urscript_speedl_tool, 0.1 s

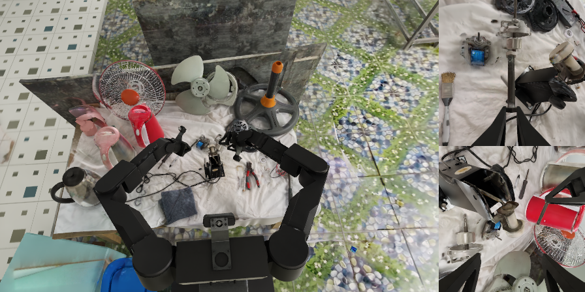R 13 1159 650, -76 64 13, -64 -77 6, 64. L -171 1196 651, 56 77 31, 75 -32 -57, 11. Camera 1385, -1 87 49, 100 1 0

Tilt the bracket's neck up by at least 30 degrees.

speedl(in_tool([-0.017, -0.010, 0.083, 0.14, 0.11, -0.26]), a=5) # right
rq_move(87) # right
speedl(in_tool([-0.046, -0.068, 0.134, 0.16, 0.02, -0.30]), a=5) # left
rq_move(255) # left
